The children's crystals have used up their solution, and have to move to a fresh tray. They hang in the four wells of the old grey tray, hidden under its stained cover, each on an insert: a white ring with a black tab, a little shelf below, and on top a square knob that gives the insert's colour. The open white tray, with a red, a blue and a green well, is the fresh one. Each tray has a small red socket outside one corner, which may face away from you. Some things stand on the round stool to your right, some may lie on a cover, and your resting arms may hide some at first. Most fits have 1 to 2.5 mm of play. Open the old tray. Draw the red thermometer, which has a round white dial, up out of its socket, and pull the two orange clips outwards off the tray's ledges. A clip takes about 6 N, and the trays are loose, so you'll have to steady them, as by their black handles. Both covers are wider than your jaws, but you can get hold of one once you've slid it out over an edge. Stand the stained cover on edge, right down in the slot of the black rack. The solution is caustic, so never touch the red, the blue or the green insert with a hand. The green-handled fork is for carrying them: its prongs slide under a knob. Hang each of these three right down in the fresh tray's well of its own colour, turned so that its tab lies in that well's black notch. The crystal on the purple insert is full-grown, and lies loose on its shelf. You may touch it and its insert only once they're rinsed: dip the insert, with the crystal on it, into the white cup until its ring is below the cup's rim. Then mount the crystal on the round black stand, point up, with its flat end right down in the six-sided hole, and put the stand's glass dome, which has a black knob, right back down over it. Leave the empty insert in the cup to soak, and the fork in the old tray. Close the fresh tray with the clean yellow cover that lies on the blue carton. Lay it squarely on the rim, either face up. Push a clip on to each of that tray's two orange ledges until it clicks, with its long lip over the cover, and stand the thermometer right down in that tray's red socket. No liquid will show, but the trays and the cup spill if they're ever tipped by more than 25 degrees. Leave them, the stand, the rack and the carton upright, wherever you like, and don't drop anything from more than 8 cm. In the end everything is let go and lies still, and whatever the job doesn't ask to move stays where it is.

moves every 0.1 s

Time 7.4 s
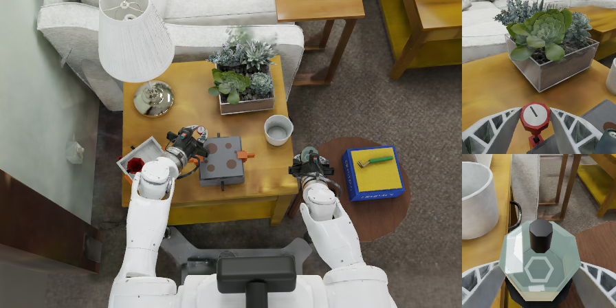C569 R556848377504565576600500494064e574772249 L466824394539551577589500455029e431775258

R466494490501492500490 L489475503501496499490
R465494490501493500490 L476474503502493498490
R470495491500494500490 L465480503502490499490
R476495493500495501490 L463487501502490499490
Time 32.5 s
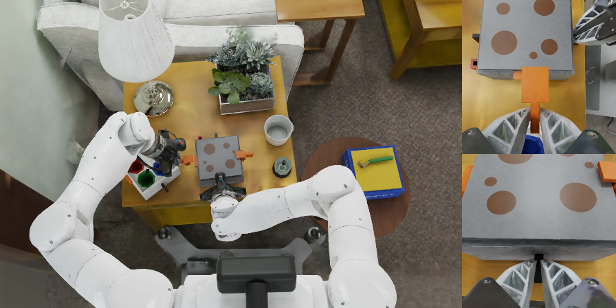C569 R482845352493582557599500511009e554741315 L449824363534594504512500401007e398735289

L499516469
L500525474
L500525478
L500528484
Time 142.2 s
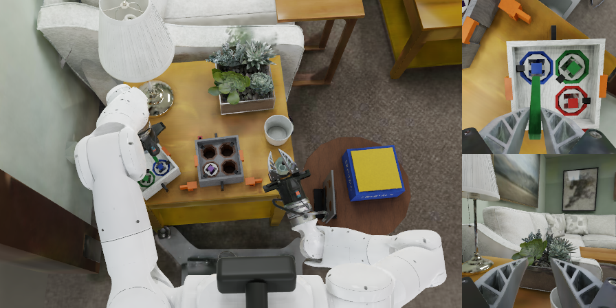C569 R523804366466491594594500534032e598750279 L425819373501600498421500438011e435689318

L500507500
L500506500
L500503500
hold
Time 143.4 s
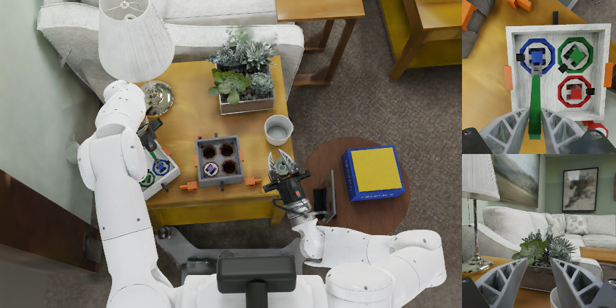C569 R523804366466491594594500534032e598750279 L422821377501600499421500439011e435694319

L495501504
L497500501
hold
hold
L499494499
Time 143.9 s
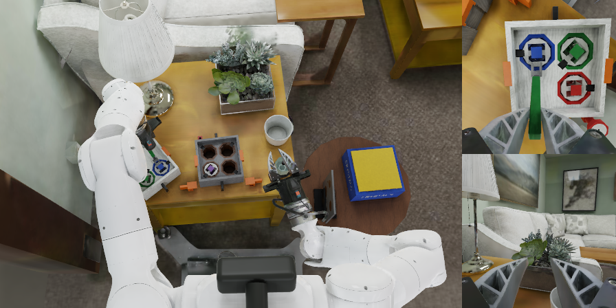C569 R523804366466491594594500534032e598750279 L421820378501600499421500439011e434695319

L499488499
L499475501
L499465501
L499453502
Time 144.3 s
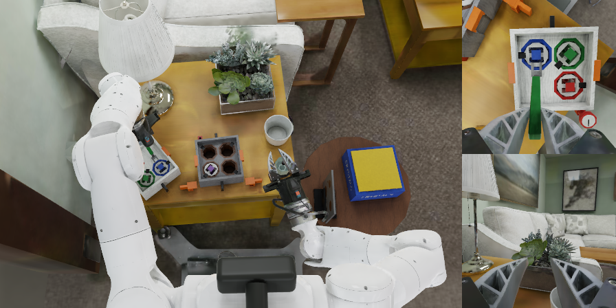C569 R523804366466491594594500534032e598750279 L421811377501600498421500439011e434688317

L499447502e491464485
L498464503e491477489
L502486504
hold
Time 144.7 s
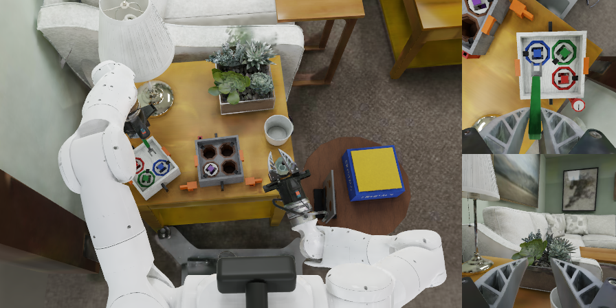C569 R523804366466491594594500534032e598750279 L421800378501600499421500438011e432681314

hold
hold
L505501500e503499501
L519505501500498500490e513499503
L536512502501495500490e526501506
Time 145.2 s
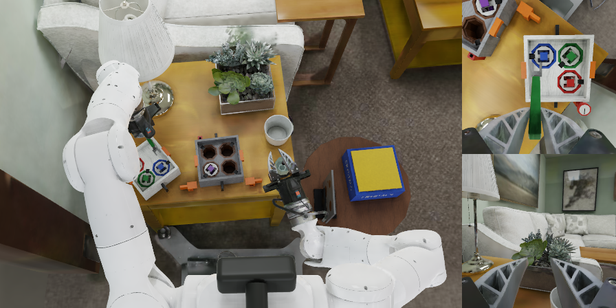C569 R523804366466491594594500534032e598750279 L427801379502600500423501436011e436681315

L549518499500494499490e536503508
L555522495499493500490e543506508
L555524492499491501490e546507506
L551525487499491502490e546508503
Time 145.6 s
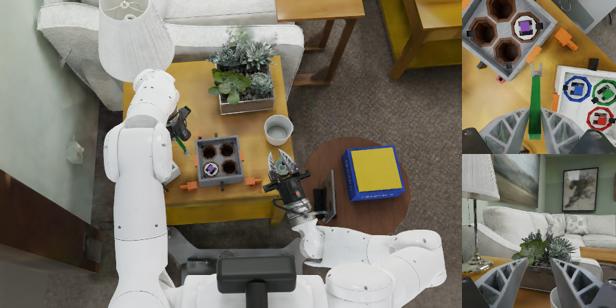C569 R523804366466491594594500534032e598750279 L450809378504600500433503426011e451682318

L540523485499492503490e541508500
L530518485498494503490e532507499
L516511490499497502490e520505499
L505505496e509502499
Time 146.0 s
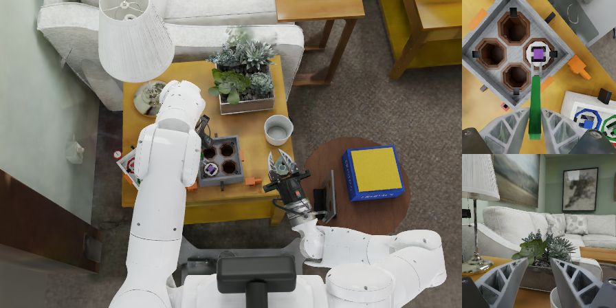C569 R523804366466491594594500534032e598750279 L461815374502600499438501421011e463685317

L498502499
hold
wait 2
L500505499
L501510499
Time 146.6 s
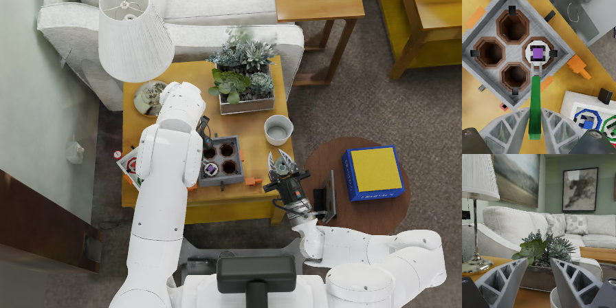C569 R523804366466491594594500534032e598750279 L461815374502600500438501421011e463685318

L500512498
L500512500
L499510501
L500508501
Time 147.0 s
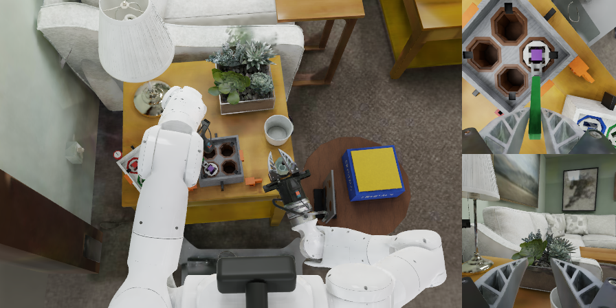C569 R523804366466491594594500534032e598750279 L461820373502600499438500421011e463688318

L499504501e494503502
Le494501501
L503500498
L506500496
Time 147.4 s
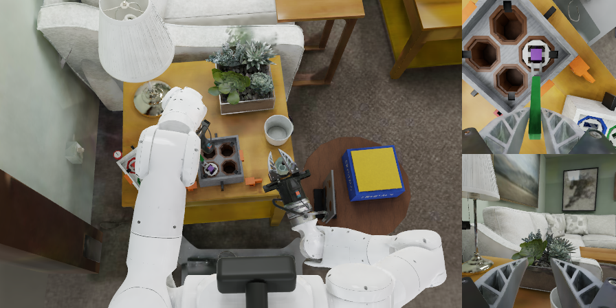C569 R523804366466491594594500534032e598750279 L461821373501600499438500421011e462689319

L508500494
L510500493
L508499495
L508499495e496497500
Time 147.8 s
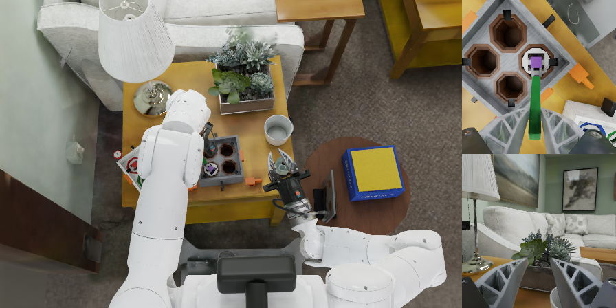C569 R523804366466491594594500534032e598750279 L463821371501600499438500421011e464687318

L507499496e495496500
L507498496
L503498499
L501499501
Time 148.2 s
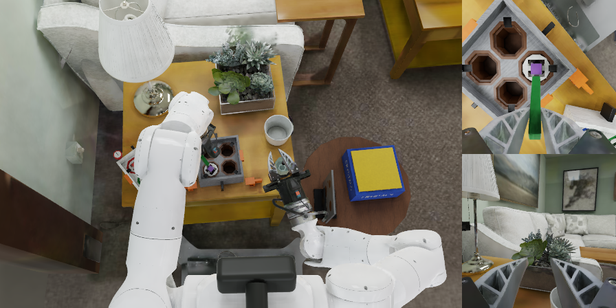C569 R523804366466491594594500534032e598750279 L465821369502600499438500421011e463686318

L501499501
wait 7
L500495500
L500491500
L500489500
L501489500
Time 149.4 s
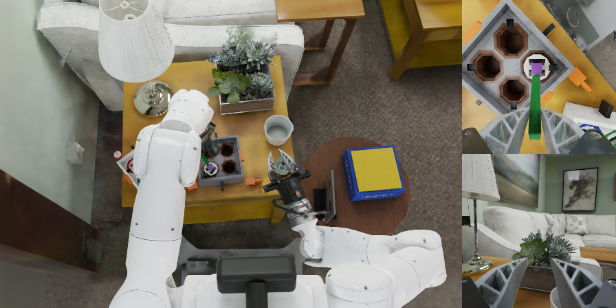C569 R523804366466491594594500534032e598750279 L465818370501600500438500421011e463684317

L501489500
L500489500
L500489499
L500489499e493492498
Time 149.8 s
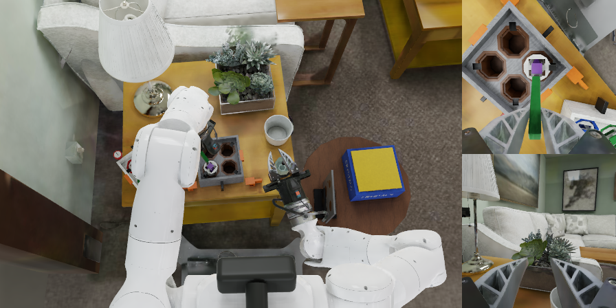C569 R523804366466491594594500534032e598750279 L466813370501600499438500422011e463681316

L500489500e492492498
L500489500
L499486500499500499490
L498482501498500498490
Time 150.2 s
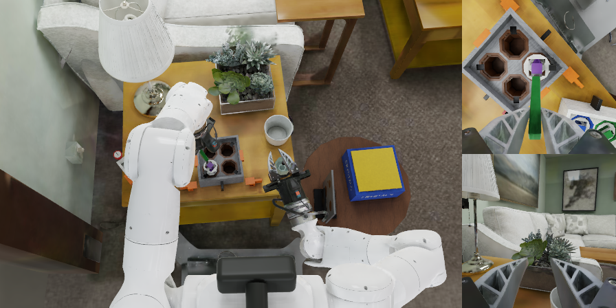C569 R523804366466491594594500534032e598750279 L465809369502600498438500422011e460677315

L499477503498497497490
L501475505499495497490
L504474505500492497490
L506474504500488497490
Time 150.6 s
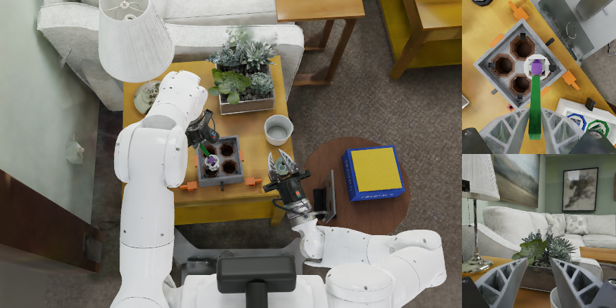C569 R523804366466491594594500534032e598750279 L466800370506600496444500417011e458673313

L507477503500486498490
L508480503501486498490
L510483503501487498490
L511484502500487498490
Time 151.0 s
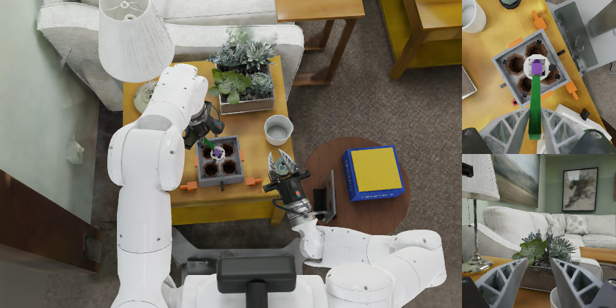C569 R523804366466491594594500534032e598750279 L470792372509600499464502407011e457668310

L514487503500486498490
L515489503501485499490
L518491504501485499490
L522493504501485498490
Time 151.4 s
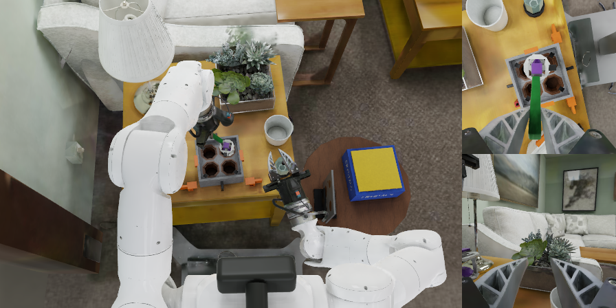C569 R523804366466491594594500534032e598750279 L477788373511599502486504401011e458666309

L524495505501483498490
L525496506501482498490
L527498506501483498490
L526499506501484498490
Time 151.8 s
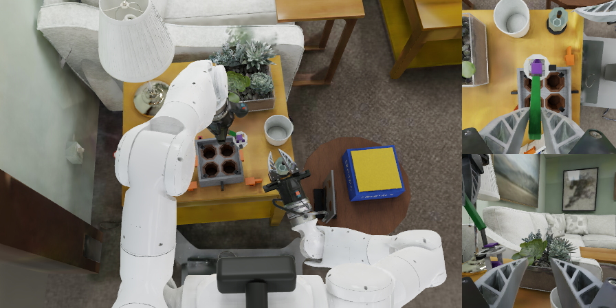C569 R523804366466491594594500534032e598750279 L487786376513599507512505401011e462666308

L526500505500485498490
L525501505500485498490
L525501505501485498490
L524501505500485498490
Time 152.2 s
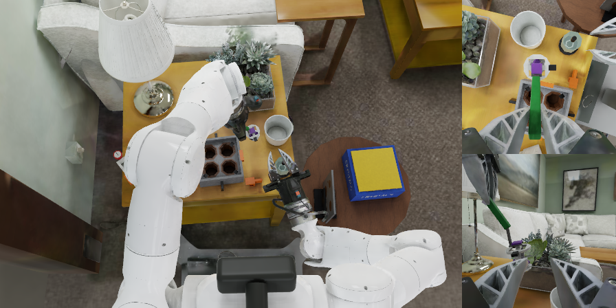C569 R523804366466491594594500534032e598750279 L495786378514599510532506405011e465667309

L524501504500486498490
L524502505501486498490
L522502504500487498490e500508505
L521502504500487499490e499509506
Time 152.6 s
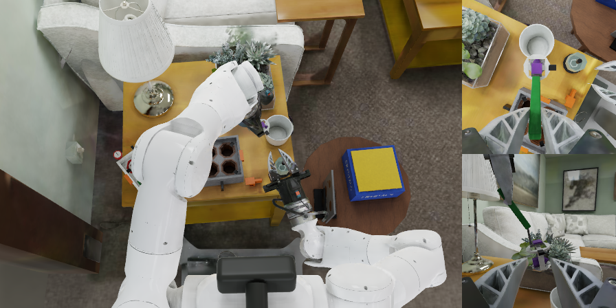C569 R523804366466491594594500534032e598750279 L504786380513598514551505414011e467670310

L521502503500487498490
L520503502500489498490
L517504503500489498490
L516505503500489498490
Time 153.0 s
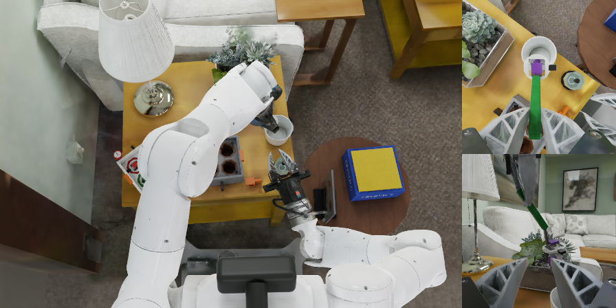C569 R523804366466491594594500534032e598750279 L512786382513598517566504425011e469672311

L515506502500489499490
L515507502500488499490
L515509503501488499490e503512505
L515511503501487499490e500514507
